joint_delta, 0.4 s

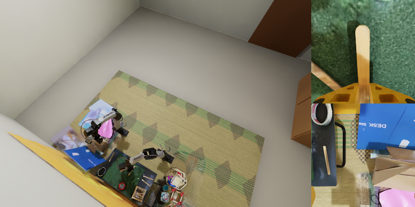R joints -13 76 97 -83 -6 -11, 272 -351 308, 48 1 -88, 0 -100 -1, 94. L joints -43 117 84 -52 -3 -1, 300 46 31, 11 -1 -99, -66 -75 -7, 8. Camera 327 378 1814, -42 -24 -87, -49 87 0

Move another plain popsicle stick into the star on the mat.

L503499498505503503516
